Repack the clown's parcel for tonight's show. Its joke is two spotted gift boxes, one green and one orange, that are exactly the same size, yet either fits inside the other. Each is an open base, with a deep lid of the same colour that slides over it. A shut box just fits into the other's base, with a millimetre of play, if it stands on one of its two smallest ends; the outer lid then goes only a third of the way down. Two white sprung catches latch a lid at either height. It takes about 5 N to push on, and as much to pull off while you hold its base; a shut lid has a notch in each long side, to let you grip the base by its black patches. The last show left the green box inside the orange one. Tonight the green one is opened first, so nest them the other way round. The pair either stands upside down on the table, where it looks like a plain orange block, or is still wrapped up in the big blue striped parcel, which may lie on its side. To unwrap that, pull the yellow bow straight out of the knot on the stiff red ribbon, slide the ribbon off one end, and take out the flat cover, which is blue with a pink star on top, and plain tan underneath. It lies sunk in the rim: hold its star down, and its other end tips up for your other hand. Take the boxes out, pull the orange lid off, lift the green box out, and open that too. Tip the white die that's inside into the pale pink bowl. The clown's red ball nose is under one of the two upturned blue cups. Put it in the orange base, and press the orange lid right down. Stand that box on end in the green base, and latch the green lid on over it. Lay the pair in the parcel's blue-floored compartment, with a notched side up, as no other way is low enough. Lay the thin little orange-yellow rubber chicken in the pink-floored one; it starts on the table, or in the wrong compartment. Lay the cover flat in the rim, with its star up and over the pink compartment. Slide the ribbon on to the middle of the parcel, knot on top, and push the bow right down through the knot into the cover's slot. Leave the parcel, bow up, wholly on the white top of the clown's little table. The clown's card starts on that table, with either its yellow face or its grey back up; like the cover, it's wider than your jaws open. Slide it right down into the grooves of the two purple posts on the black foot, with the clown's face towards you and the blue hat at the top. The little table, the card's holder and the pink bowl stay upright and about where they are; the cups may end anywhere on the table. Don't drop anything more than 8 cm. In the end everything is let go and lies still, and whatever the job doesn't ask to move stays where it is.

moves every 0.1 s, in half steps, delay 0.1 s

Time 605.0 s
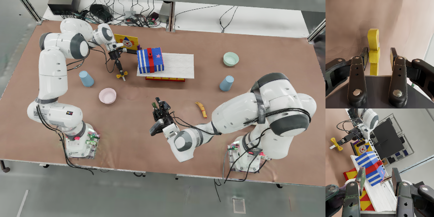C566 R496726363456500590545414522040e602634314 L432788444533562429527421444036e389669405

hold
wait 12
L491492519
L483482537
L474466556
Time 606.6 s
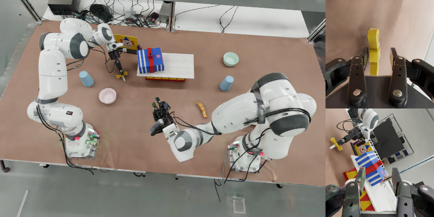C566 R496726363456500590545414522040e602634314 L432788445533562429527422444036e388669404

L469450569
L473424570500504496500
L481406566502506496500
L506404548511516491500
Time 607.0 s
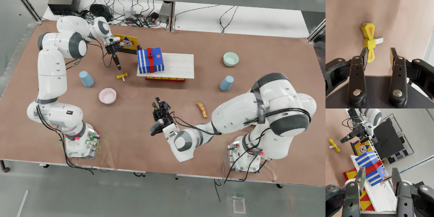C566 R496726363456500590545414522040e602634314 L428780453533564430526423442036e387669404

L528404528519526487500
L547408508527534482500
L556412496531538480500
L555420490533538479500
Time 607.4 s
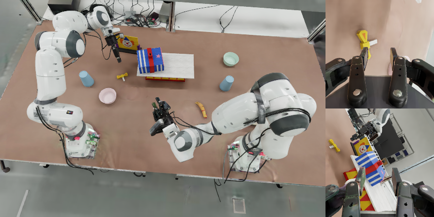C566 R496726363456500590545414522040e602634314 L431767459530569434514428432036e387664402

L553428486535538479500
L551436484535538481500
L549440484535540481500
L549444486533540483500
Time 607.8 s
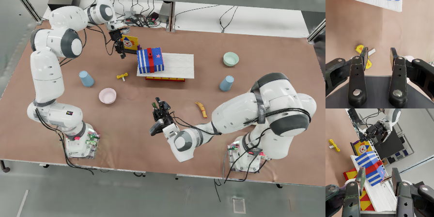C566 R496726363456500590545414522040e602634314 L440755458526577442493441419036e389655395

L549446488533542483500
L549450490533542485500
L550452492533542485500
L550454492531544488500
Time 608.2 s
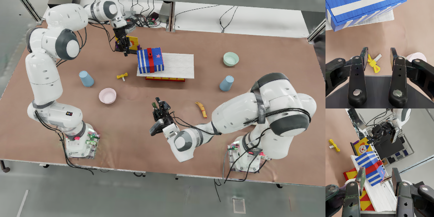C566 R496726363456500590545414522040e602634314 L448747457522584451471457414036e391648388

L550456492531544488500
L552458494531544490500
L552460494531546492500
L552462494529546492500
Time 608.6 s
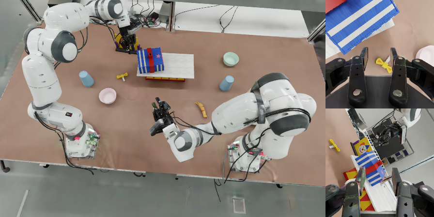C566 R496726363456500590545414522040e602634314 L456740457517590461450473417036e393643382

L552464494530546494500
L550466496528546494500
L550470496528548496500
L550472498526548498500
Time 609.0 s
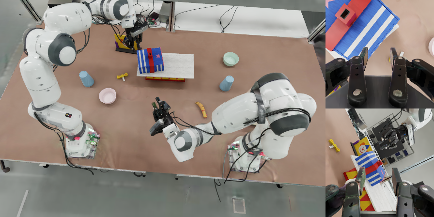C566 R496726363456500590545414522040e602634314 L464734456512595472431487429036e395640377

L552474498526548498500
L554478498524548500500
L554482500524548500500
L554486500524548502500
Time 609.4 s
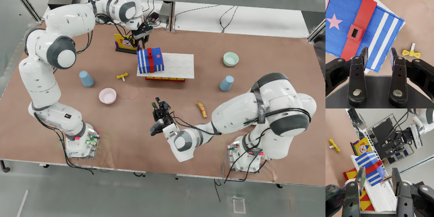C566 R496726363456500590545414522040e602634314 L472731455506598482415496447036e397639374

L554488502524550502500
L552496502522550504500
L550502500520546504500
L536504501514534503500
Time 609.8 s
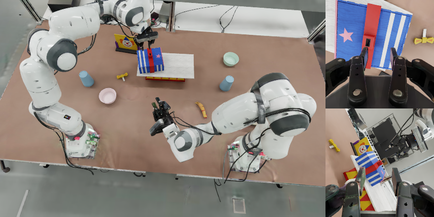C566 R496726363456500590545414522040e602634314 L480729454502600494405500470036e399639372

L524516504510522501500
L513524507504512500500
L507528510502506500500
L505528510
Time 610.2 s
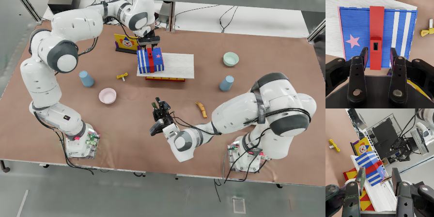C566 R496726363456500590545414522040e602634314 L484731454500600500402500481036e401639371

L507526510502504500500
L509526509
L509526509
L511524509
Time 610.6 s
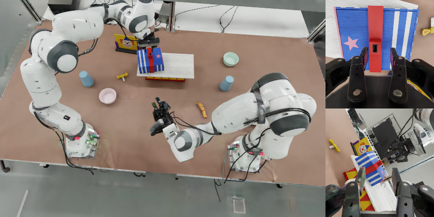C566 R496726363456500590545414522040e602634314 L484734454500600501402500483036e401639371

L511520509
L511514511
L511512511
L511510513
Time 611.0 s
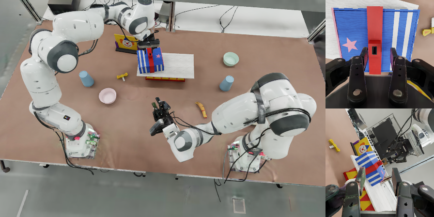C566 R496726363456500590545414522040e602634314 L484735453500600501401500483036e401639371

L511510513
L511510511
L511510511
L511510511
L511510511
L511510511
L511510511
L511506511
L511502511
L509498509
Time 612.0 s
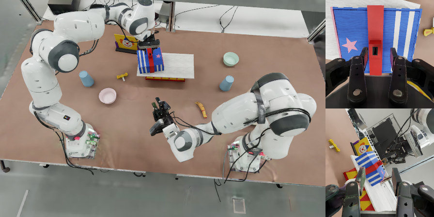C566 R496726363456500590545414522040e602634314 L484737454500600501401500483036e401639372

L506496506
L504494504
L504494504
L504494504
L504494504
L504494504
L504494504
L504494502
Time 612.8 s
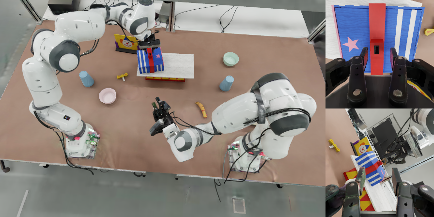C566 R496726363456500590545414522040e602634314 L485737455500600501401500483036e401640373

L502496500
hold
hold
L500500496
